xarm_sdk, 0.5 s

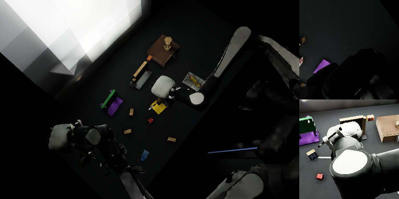R 376 77 110, 6 56 -82, 99 -11 0, 15, tips -48 -91 64, -48 -50 68, -30 -74 2, -42 -74 -12, -52 -71 -29. L 518 447 208, 14 -12 -98, 69 72 0, 30, tips 11 -97 78, 11 -41 79, 18 -73 14, 36 -72 6, 55 -70 -2. Camera 239 317 1011, 19 -21 -96, -76 -65 0
right.set_servo_cartesian([376.2, 76.7, 109.7, -179.9, -34.6, 83.4])
right.set_gripper_position(131)
right.move_thumb(-48.2, -91.4, 63.8)
right.move_index(-47.9, -50.5, 68.4)
right.move_middle(-29.9, -74.4, 2.2)
right.move_ring(-41.6, -73.6, -11.5)
right.move_little(-52.2, -71.3, -29.4)
left.set_servo_cartesian([518.2, 446.6, 208.4, 179.7, 10.6, 136.2])
left.set_gripper_position(257)
left.move_thumb(10.6, -96.9, 77.8)
left.move_index(11.2, -41.3, 78.8)
left.move_middle(18.4, -73.0, 14.5)
left.move_ring(36.4, -72.3, 5.6)
left.move_little(55.3, -70.4, -1.8)

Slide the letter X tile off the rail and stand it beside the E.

right.set_servo_cartesian([381.2, 132.3, 109.0, -180.0, -34.6, 83.5])
right.set_gripper_position(0)
right.move_thumb(-48.2, -91.5, 63.8)
left.set_servo_cartesian([518.1, 446.5, 208.3, 179.7, 10.5, 136.1])
left.set_gripper_position(314)
left.move_thumb(10.7, -96.1, 77.6)
left.move_index(11.3, -41.9, 78.7)
